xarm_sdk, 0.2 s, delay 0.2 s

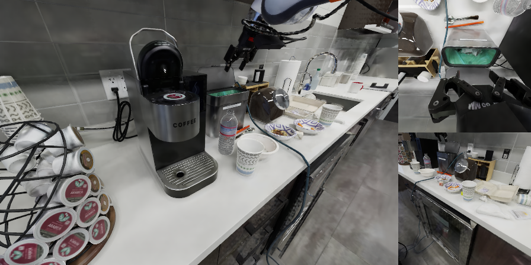R 847 94 312, 47 0 -88, 0 100 0, 88. Camera 346 615 389, 72 -49 -49, -56 -83 1
arm.set_servo_cartesian([847.4, 94.1, 311.8, -179.7, 28.0, -179.8])
arm.set_gripper_position(848)

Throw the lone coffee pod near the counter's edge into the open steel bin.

arm.set_servo_cartesian([849.8, 93.8, 312.2, -179.7, 28.3, -179.8])
arm.set_gripper_position(850)
